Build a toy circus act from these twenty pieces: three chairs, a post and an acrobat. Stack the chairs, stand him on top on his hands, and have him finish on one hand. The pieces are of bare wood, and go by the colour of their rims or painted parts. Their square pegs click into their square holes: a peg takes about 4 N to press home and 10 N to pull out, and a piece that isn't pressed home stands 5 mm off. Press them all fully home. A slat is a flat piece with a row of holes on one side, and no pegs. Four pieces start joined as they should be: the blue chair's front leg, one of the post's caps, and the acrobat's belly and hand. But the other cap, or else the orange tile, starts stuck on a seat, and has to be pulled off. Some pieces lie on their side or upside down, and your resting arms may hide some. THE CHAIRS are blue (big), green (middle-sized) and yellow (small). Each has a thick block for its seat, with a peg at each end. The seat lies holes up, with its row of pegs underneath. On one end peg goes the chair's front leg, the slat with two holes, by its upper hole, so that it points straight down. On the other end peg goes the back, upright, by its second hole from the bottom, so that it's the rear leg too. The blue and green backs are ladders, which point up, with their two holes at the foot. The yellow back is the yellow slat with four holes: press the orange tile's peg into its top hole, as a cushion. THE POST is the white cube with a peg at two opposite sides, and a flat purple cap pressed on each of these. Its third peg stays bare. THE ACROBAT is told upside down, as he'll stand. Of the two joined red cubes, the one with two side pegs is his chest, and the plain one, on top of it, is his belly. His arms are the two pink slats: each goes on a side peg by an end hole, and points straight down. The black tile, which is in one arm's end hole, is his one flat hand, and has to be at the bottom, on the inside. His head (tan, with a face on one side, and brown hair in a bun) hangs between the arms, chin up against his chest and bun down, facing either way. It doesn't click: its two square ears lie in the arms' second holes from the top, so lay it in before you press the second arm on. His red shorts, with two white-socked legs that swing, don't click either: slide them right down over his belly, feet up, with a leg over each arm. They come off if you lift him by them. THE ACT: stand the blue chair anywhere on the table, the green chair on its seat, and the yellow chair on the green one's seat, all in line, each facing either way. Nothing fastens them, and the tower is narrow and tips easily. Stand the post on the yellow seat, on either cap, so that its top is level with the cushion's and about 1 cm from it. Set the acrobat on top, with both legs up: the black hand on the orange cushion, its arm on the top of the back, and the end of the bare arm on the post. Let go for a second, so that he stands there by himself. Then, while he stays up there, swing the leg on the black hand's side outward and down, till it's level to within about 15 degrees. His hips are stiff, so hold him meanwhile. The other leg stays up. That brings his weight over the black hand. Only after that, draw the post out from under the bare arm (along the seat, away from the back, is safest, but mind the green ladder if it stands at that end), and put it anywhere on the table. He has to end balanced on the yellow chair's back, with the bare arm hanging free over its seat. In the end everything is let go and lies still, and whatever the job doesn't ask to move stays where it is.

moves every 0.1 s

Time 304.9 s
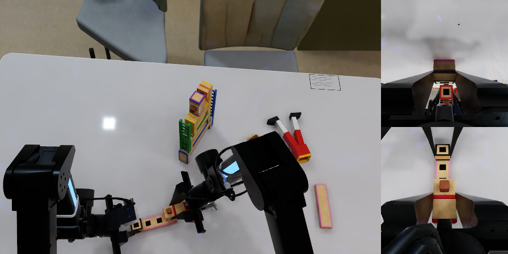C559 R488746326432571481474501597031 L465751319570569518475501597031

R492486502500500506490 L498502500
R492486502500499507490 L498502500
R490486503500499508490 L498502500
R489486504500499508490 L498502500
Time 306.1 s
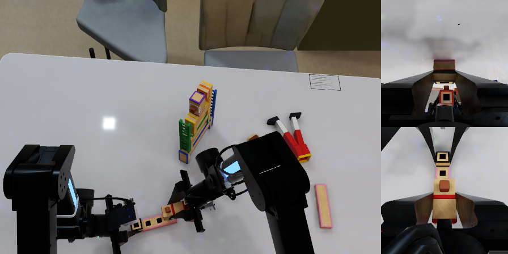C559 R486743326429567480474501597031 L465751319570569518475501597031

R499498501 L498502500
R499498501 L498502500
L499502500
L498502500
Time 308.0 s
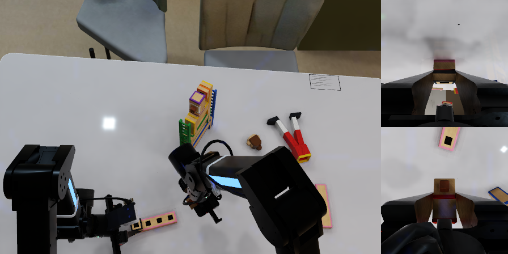C559 R506733332499599511448490585031 L465751319570569518475501597031

R533501510515491469490 L498502500
R533503511516491468490 L498502500
R532509511517491468490 L499502501
R532512511517491468490 L498502501
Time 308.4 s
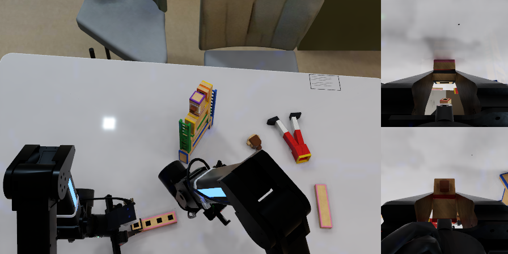C559 R516735335531589532436495577031 L465751319570569518475501597031

R525519510514493475490 L498502500
R519525510511495481490 L499502500
R511521508507498489490 L498502501
R506513505504499494490 L498502500
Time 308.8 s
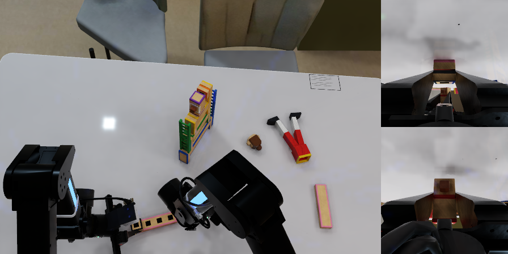C559 R522746337547576545430500572031 L465751319570569518475501597031

R504503505503499496490 L498502500
R505499503502500496490 L499502500
R506498502502500496490 L499502500
R507498501501500495490 L498502500
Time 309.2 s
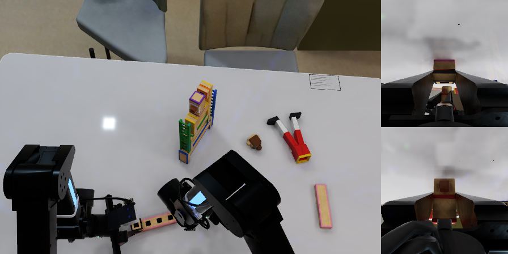C559 R522747337546576546430499572031 L465751319570569518475501597031

R506498501501500495490 L498502500
R506498501501500496490 L498502500
R505499500501500497490 L498502500
R503499500 L499502500
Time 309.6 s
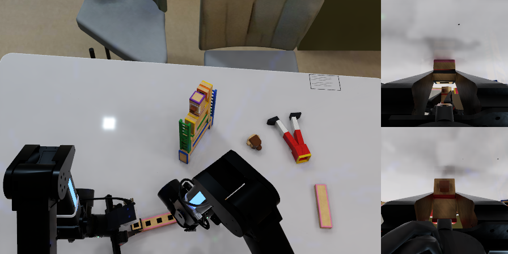C559 R523746337549574547430500572031 L465751319570569518475501597031

L498502501
L498502500
L498502500
L499502500
L499502500
R500504500 L498502500
R500507500 L498502500
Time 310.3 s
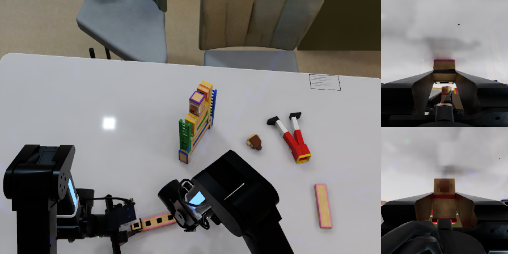C559 R523747338549573547430501572031 L465751319570569518475501597031

R500508500 L498502500
R500507501 L499502500
R500507501 L499502501
R500508500 L498502500
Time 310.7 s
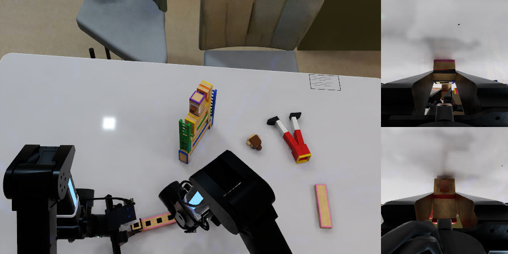C559 R524750338549573547430501572031 L465751319570569518475501597031

R499506500 L498502500
R499502500 L499502500
L499502500
L498502500
L498502500
L498502500
L498502500
L499502500
L498502501
L498502500
L499502500
L498502500
L498502500
L499502500
R500501499499500500518 L499502500
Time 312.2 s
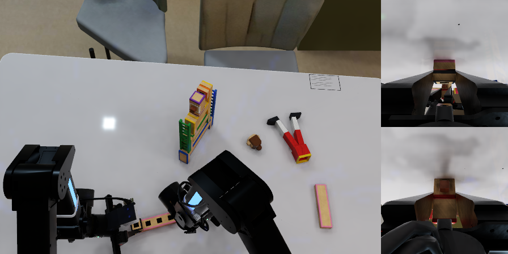C559 R524750338550573547430501572031 L465751319570569518475501597031

R500501499499500500518 L498502500
R499501500500500500515 L498502500
L498502500
L499502500
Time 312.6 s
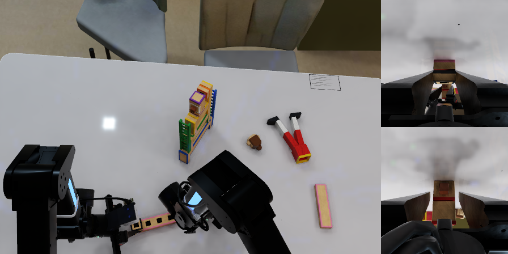C559 R523751338549574547430501572047 L465751319570569518475501597031

L498502500
L498502500
L498502500
L498502500
L499502501
L498502500
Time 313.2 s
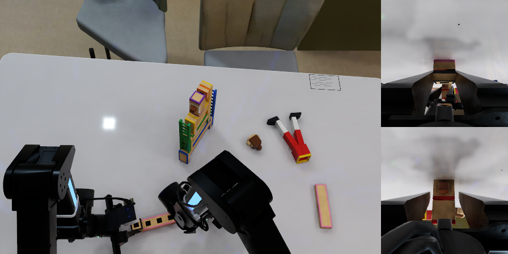C559 R523751338549573547430501572047 L465751319570569518475501597031

L498502500
L498502500
L499502500
L499502501
L498502500
L498502500
L498502500
L499502501
L499502500
R498493498 L498502500
R496485496 L498502500
R494474495491500504500 L498502500
R494468496483501507500 L499502500
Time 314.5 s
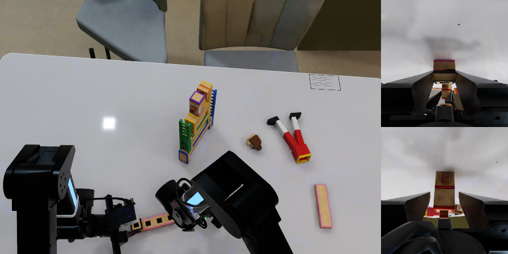C559 R522744337548576543430504571047 L465751319570569518475501597031

R497477496475502511511 L499502500
R502489494470501513511 L498502500
R504496493469500517506 L498502500
R503495495470500520500 L498502500
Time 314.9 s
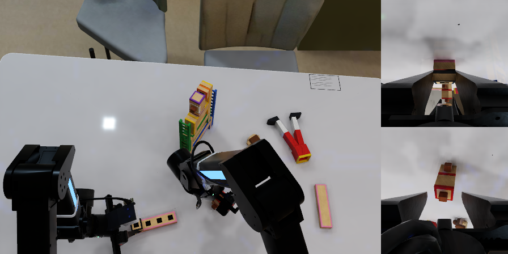C559 R523739337535593512431517570058 L465751319570569518475501597031

R500494497473501523500 L499502500
R500495497475501524500 L499502500
R500496495477501526500 L498502500
R499495495479502528500 L498502500
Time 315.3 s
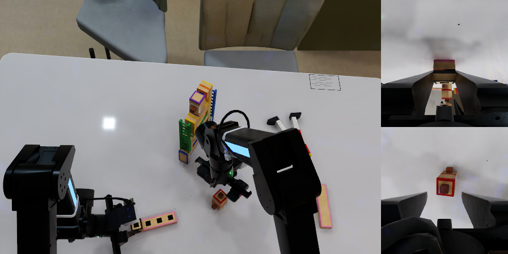C559 R524737338507598482428517568058 L465751319570569518475501597031

R498495497483504530500 L498502500
R497496498486505532500 L499502500
R495501498490504528500 L499502500
R494505498493504523500 L498502500
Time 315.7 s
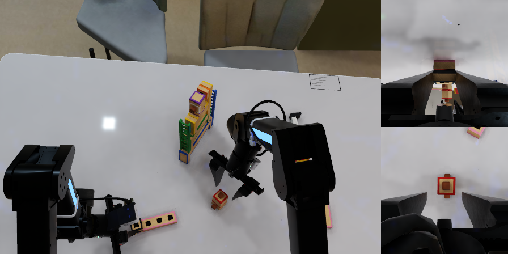C559 R525738338476591467429507571058 L465751319570569518475501597031

R492508497496502514500 L498502500
R492509497499501508500 L498502500
R493505499500500504500 L498502500
R495501501501500503500 L498502500
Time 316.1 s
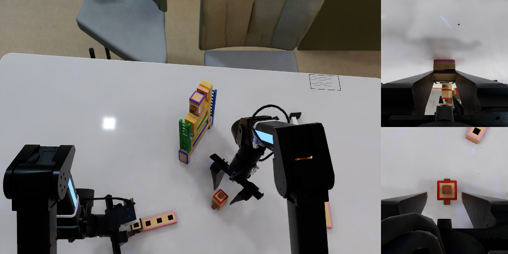C559 R524741337467587464430503571058 L465751319570569518475501597031

R496498502501500503500 L498502500
R496498502 L499502500
R496497502 L499502500
R496497502 L498502500
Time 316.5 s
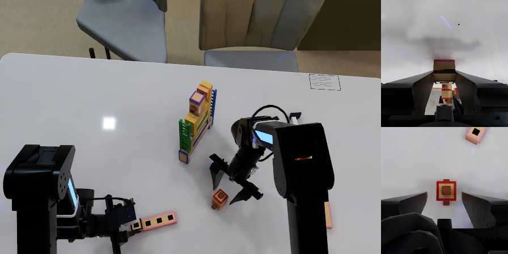C559 R524742337466587464430502571058 L465751319570569518475501597031

R497498502 L498502500
R498499501 L498502500
L499502500
L499502500
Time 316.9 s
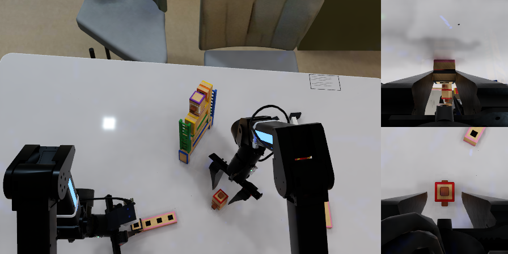C559 R523741337465586464430501571058 L465751319570569518475501597031

L498502500
L498502500
L498502500
R500507499 L499502500
R499512499 L498502500
R499514498 L498502500
R499514497499501500500 L499502500
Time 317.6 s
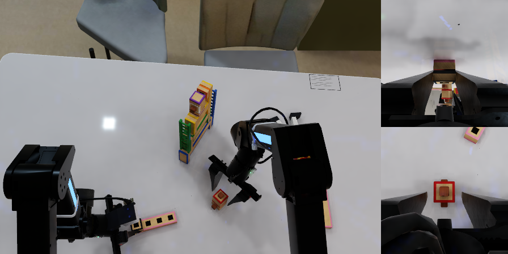C559 R523744337464587465430500572058 L465751319570569518475501597031

R499512498 L498502500
R499510498 L498502500
R499510497 L499502500
R499510497 L499502500
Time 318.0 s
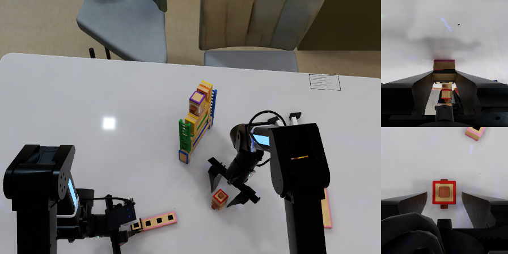C559 R522748337464587465430500572058 L465751319570569518475501597031

R499510497 L498502500
R499508498 L498502500
R499505498499501499460 L499502500
R500503498499501499460 L499502500
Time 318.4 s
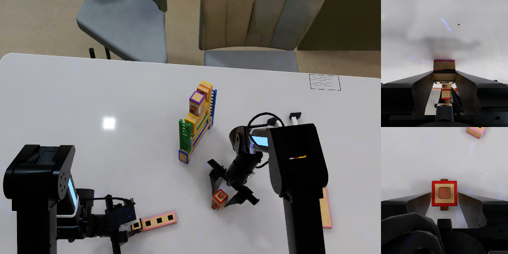C559 R522749336464587465430500572038 L465751319570569518475501597031

R500502498499501499460 L498502500
R500502499499501499469 L498502500
R501502499499501499469 L499502500
R501502499499500500469 L499502500
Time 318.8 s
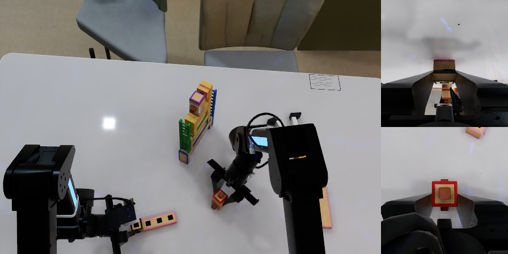C559 R522749336464587465431500572031 L465751319570569518475501597031

R501502499 L498502500
R501502499 L498502500
R501502499 L499502500
L498502500
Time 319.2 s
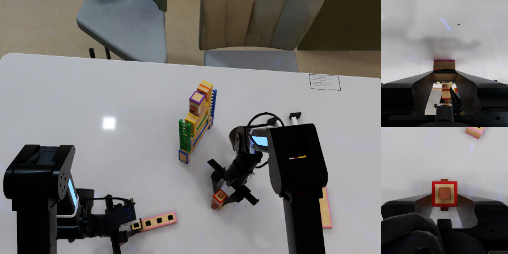C559 R522749336464586465431500572031 L465751319570569518475501597031

L498502500
L499502500
L499502500
L498502500
L498502500
L499502500
L499502500
L498502500
L498502500
L498498504500502502490
L499494508501505503490
L499482519501512502490
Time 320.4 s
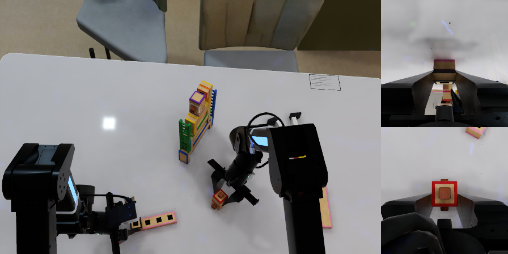C559 R522749336463586465431500572031 L464751321568572514479501598031

L500470527502519500490
L502476522502518496490
L508488509499514492490
L510498499498508491490
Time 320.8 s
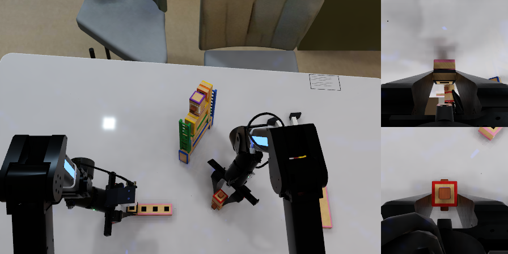C559 R522749336463586465431500572031 L462748330565576502499498600031

L510499498499503491490
L510494500500501491490
L510491502501500491490
L509490502500500492490
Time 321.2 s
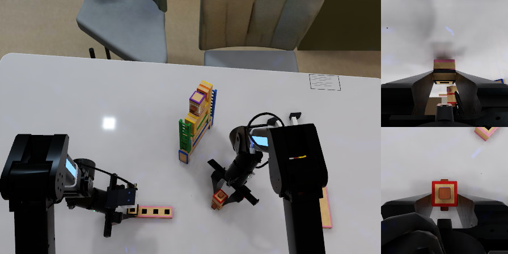C559 R522749336463586465431500572031 L462750330566575500501499600031

L509490502500500492490
L509490501500499492490
L509490501500499492490
L509490501500499492490
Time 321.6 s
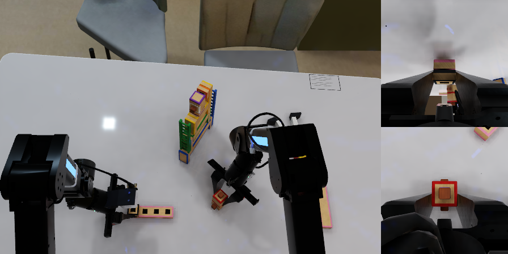C559 R522749336463586465431500572031 L462750329567574500501499600031

L507492502500500494490
L505494502500500496490
L502496501
L501498499
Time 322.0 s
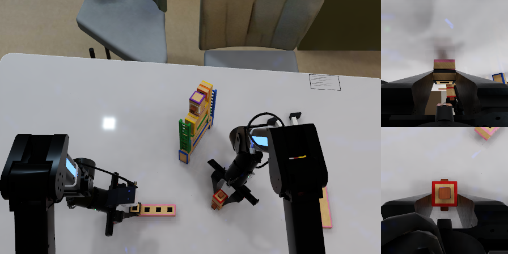C559 R522749336463586465431500572031 L464748330571571501500499600031

hold
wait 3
L500503501
L500506501501500501490
L500509500
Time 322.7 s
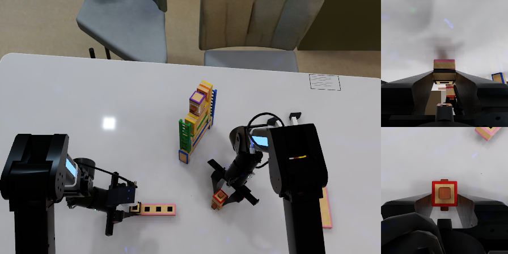C559 R522749336463586465431500572031 L464748330571570501500498600031

L500510499
L500510499
L500510500
L500508500
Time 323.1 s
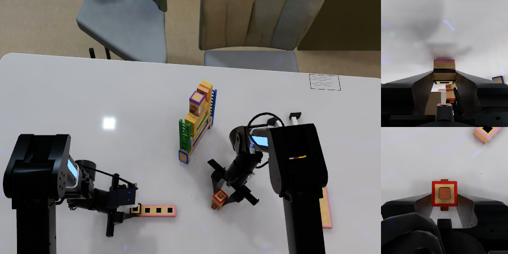C559 R522749336463586465431500572031 L464751330571570501500498600031

L500505499
L500504500
L500504500
L500503500
L500503499
L500503499
L500503499
L500503499
L500503499
L500503499
L500503499
L500503499
L500503499
R500492500 L500503499
R500483500 L500503499
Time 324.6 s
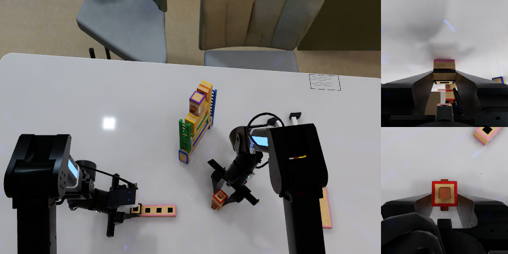C559 R522749336464586465431501572031 L464751330571570501499499600031

R494475498506492504490 L499503499
R487468501512484510490 L499503499
R481472504517477515490 L500503499
R479479503519475517490 L500503499
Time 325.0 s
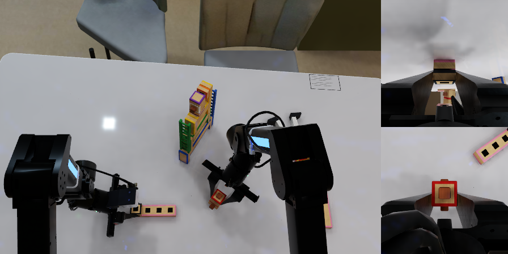C559 R519742334462587468418485555031 L464751330571570501499499600031

R479484502520474517490 L499503499
R478486505520473517490 L499503499
R477487506521473517490 L500503499
R477487504522473517490 L499503499
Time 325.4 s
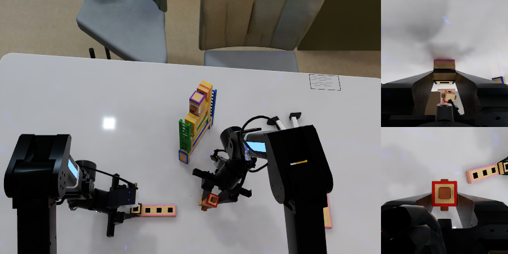C559 R512741333456586473410460519031 L464751330571570501499499600031

R478486504522474517490 L499503499
R477486506523474517490 L499503499
R477486506523474517490 L500503499
R477486505524474517490 L499503499
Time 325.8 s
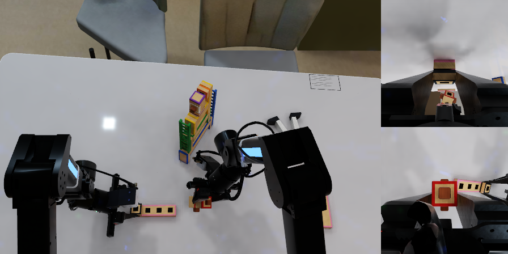C559 R506740332449583478420445478031 L464751330571570501499499600031

R477485505524474517490 L499503499
R476485505524474517490 L499503499
R476485505525474516490 L499503499
R476484505525474516490 L499503499
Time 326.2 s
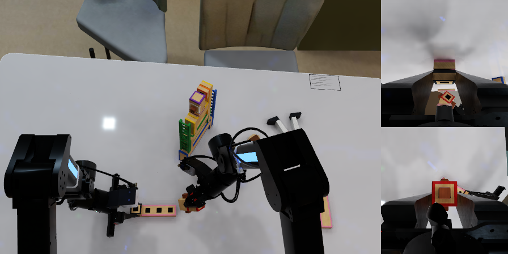C559 R499738331442579481443444441031 L464751330571570501499499600031

R476485505526474516490 L499503499
R476485505526475517490 L499503499
R476487504526475517490 L499503499
R476489504527475516490 L499503499
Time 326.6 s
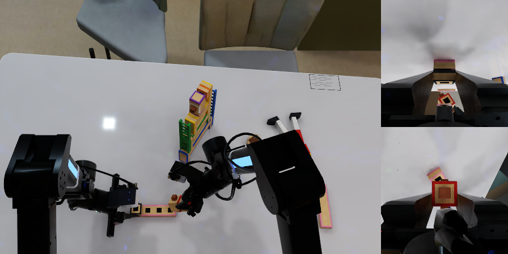C559 R492738331435574484474459412031 L464751330571570501499499600031

R479495503523479514490 L499503499
R482500502518483512490 L499503499
R488503503510490509490 L499503499
R491503504505496507490 L499503499
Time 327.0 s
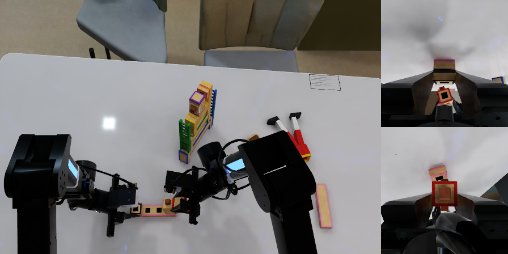C559 R489742330432571485494474404031 L464751330571570501499499600031

R493497504502498506490 L499503499
R494491504501499505490 L499503499
R494489503501499505490 L499503499
R495489502501500505490 L499503499
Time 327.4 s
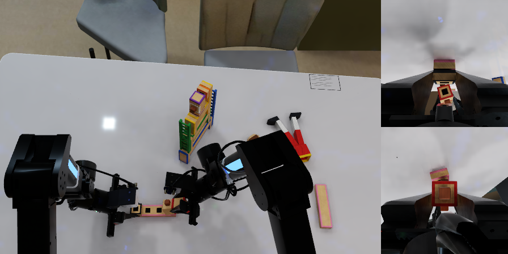C559 R488743330431571485495475403031 L464751330571570501499499600031

R495489503501500505490 L499503499
R495488504501500505490 L499503499
R496490503501500504490 L499503499
R497494502 L499503499
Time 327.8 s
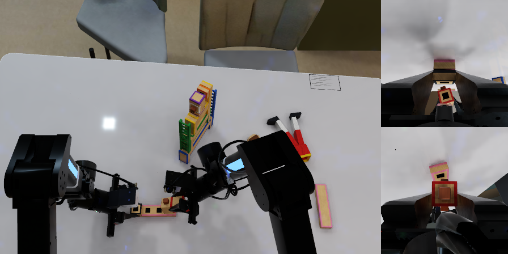C559 R487741331429569485496475403031 L464751330571570501500499600031

R499497501 L499503499
L499503499
L499503499
L499503499
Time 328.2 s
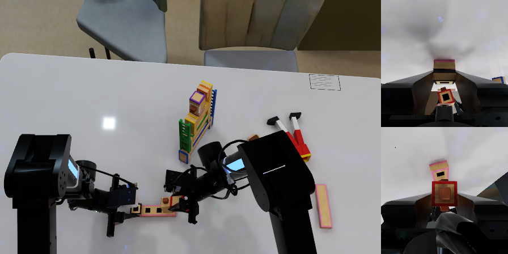C559 R487741331428568485496475403031 L464751330571570501500499600031

L499503499
L499503499
R501503500499499501490 L499503499
R502506499 L499503499
R504511496 L499503499
R505515493499499498490 L499503499
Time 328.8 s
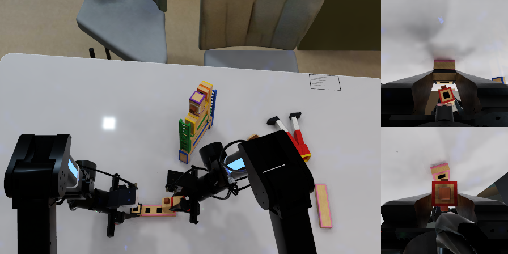C559 R488742331428567485497474403031 L464751330571570501500499600031

R502513498 L499502499
R498511504 L499502499
R498509505 L499503499
R499508502 L499503499
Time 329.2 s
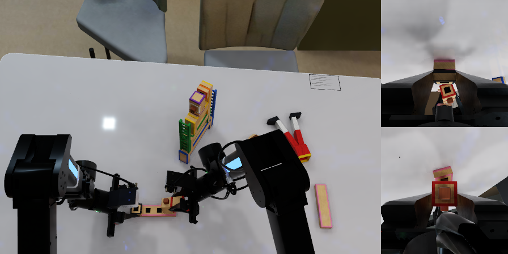C559 R487745332428567484497474403031 L464751330571570501500498600031

R501507499506500503490 L499502499
R502506498511500508490 L499502499
R503507498514500510490 L499502499
R503507497514500509490 L499502499
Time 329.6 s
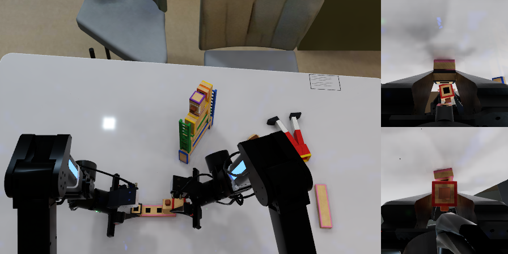C559 R488745331420559492499485401031 L464751330571570501500498600031

R503507497513500509490 L499502499
R503507496512500509490 L499502499
R502507497508500505490 L499502499
R501506498503500501490 L499502499
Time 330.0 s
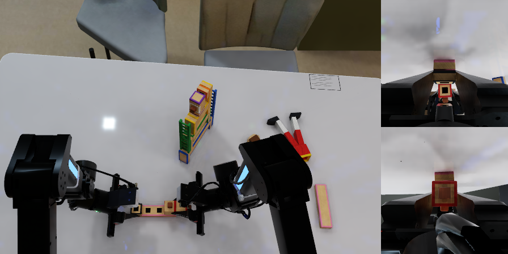C559 R489746330413550499500498400031 L464751330571570501500498600031

R503513496499501497490 L499502499
R505520494498501495490 L499502499
R505518495498503492490 L499502499
R504515496498504488490 L499502499
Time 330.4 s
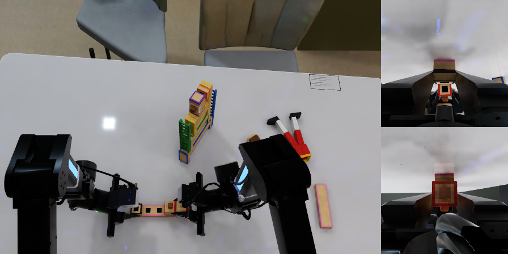C559 R489746330413549499500498400031 L464751330571570501500498600031

R504516495501505491490 L499502499
R505516495504505496490 L499502499
R505515497500500500490 L499502499
R505515500494495501490 L499502499
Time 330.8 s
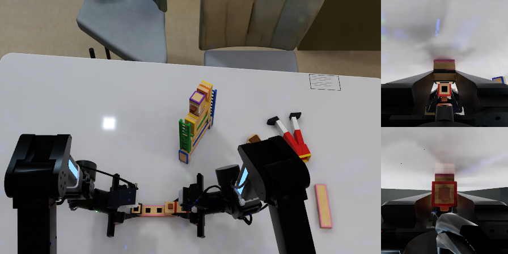C559 R489747330411545500500501400031 L464751330571570501500498600031

R505515497490496495490 L499502499
R505515496491497488490 L499502499
R505516495497502488490 L499502499
R505516492501506489490
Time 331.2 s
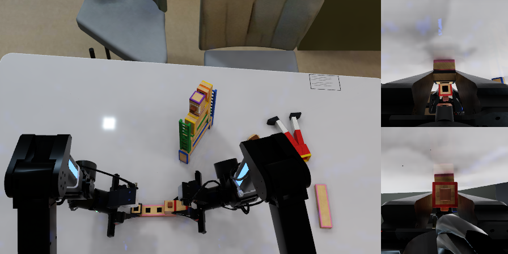C559 R489747331412547496503497400031 L465751330571570502499499600031

R502505497503505494490
R498493502502502499490
R499495502
R499497500 L498502500
